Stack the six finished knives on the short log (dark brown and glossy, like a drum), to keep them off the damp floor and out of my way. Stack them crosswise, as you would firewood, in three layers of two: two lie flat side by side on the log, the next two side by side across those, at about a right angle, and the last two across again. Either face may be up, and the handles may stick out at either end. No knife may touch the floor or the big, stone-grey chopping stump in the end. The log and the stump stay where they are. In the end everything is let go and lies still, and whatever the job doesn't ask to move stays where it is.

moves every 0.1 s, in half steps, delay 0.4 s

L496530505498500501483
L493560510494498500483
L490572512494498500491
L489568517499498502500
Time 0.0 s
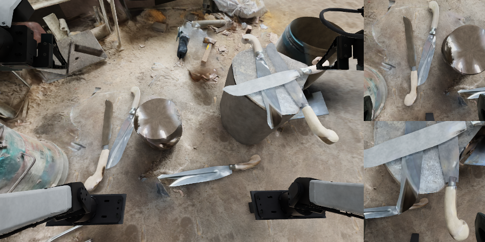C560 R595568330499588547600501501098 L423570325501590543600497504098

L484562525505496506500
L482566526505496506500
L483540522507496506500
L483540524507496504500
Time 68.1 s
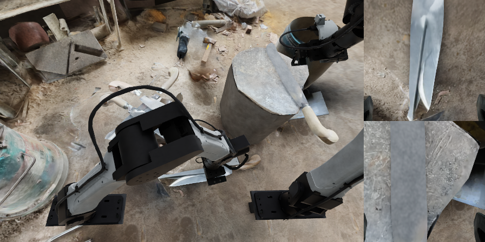C560 R615602373509589545599488506096 L532672294502600502524501403097

R496510499 L506534514506506500500
L506528514506506500500
R501496502 L507526512506506500500
L505524512506504500500
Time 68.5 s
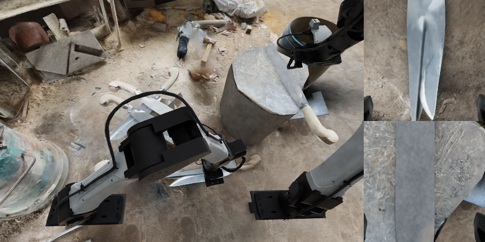C560 R613607373504591540599492508096 L533679294502600502521501402097

L505524512506504500500
L504524514506504502500
L503520511506504502500
L501516511506504502500
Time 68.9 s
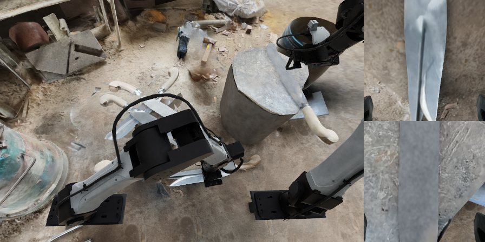C560 R612607373502592540599494509096 L533683294503600502519501402097

L501508511506504502500
L501508511504504501500
L499508510503504503500
L499508510503504503500
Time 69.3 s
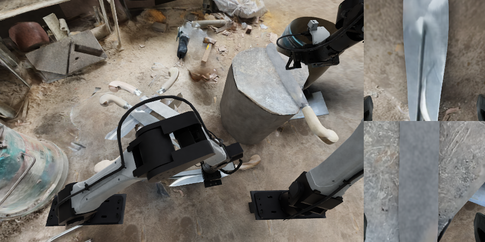C560 R612607373502592540599494509096 L533685294503600502519502402097

L499506510
L498504508
L498502506
hold
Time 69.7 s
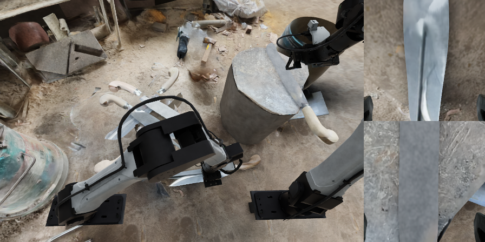C560 R612607373502592540599494509096 L533686294503600503518502402097

hold
hold
hold
hold
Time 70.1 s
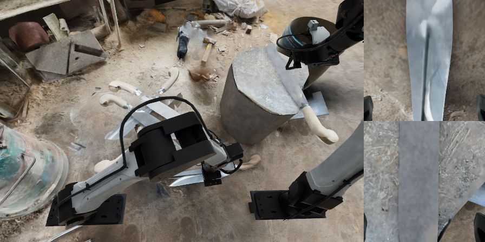C560 R612607373502592540599494509096 L534686295503600504517503402097

L507528496
L513552491499500504500
L514560489
L505556489498498506500
L505542491
L510532493
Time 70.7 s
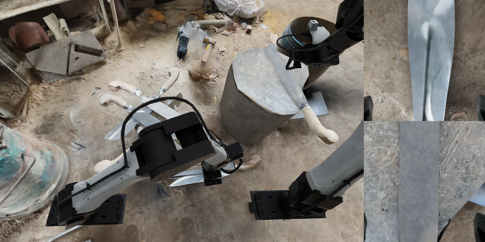C560 R612607373502592540599494509096 L534688296503600504517504402097

L509524492
L507522492500498500500
L509518492
L509518492
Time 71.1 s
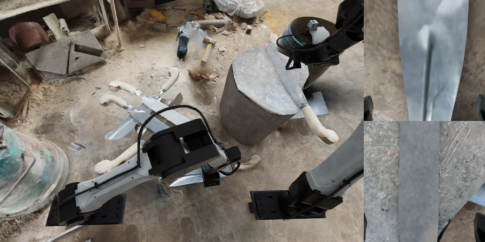C560 R612607373502592540599494509096 L534698296499600503517503402097

L505514491
L505514491
L507516492500498500500
L509514492
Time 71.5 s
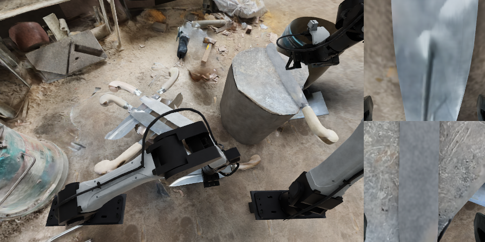C560 R612607373502592540599494509096 L535702296499600503517503402097

L507510492
L503504490
L503502490
L505500491
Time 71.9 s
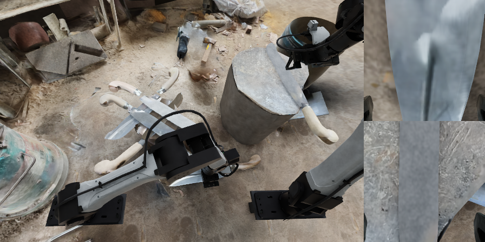C560 R612607373502592540599494509096 L535704296498600503517503402097

L505500491
L505500491
L502500494
hold
hold
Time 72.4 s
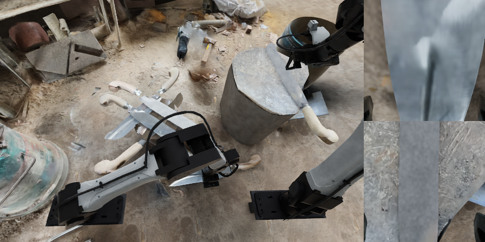C560 R612607373502592540599494509096 L535705296498600503517503402097

hold
hold
hold
hold
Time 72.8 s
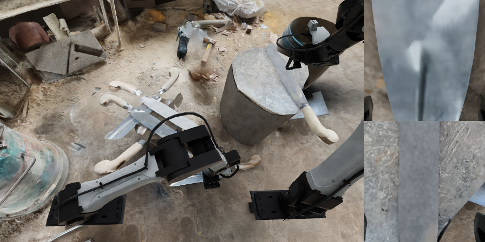C560 R612607373502592540599494509096 L536705295499600503518503402097

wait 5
L496500499499500502460
L496500499499500502460
L496500499499500502460
L496500501499500502460
L498500501499500502460
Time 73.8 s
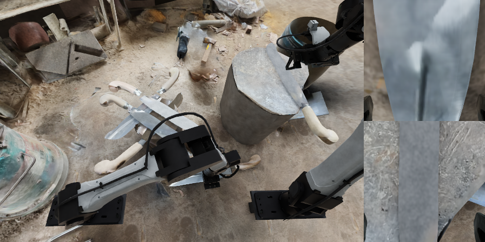C560 R612607373502592540599494509096 L536705295499600503518503402088

L498500499499502502460
L498484499
L498468499
L498440499
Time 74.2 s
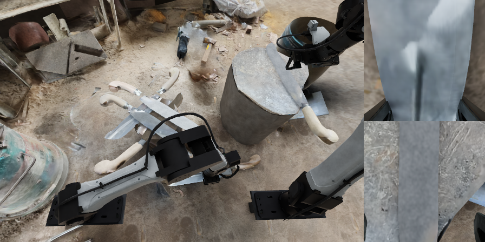C560 R612607373502592540599494509096 L536705295499600503518503402060

L496410499
L500368500
L513328506
L533342514502500492490
L547372518506500487490
L543412517506500487490
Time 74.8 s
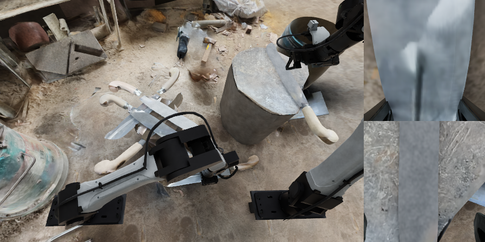C560 R612607373502592540599494509096 L532704293496600502518502402060

L528438510503502490490
L524442511502500492490
L526442512503500490490
L528444510503500490490
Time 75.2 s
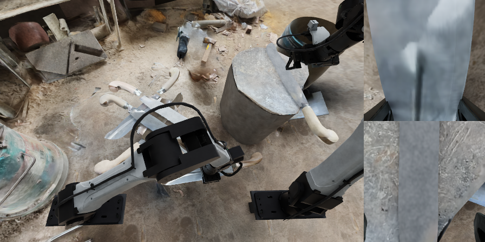C560 R612607373502592540599494509096 L532690293494600501518502402060

L530448511503502488490
L528458510503502490490
L521476506502500492490
L510494503
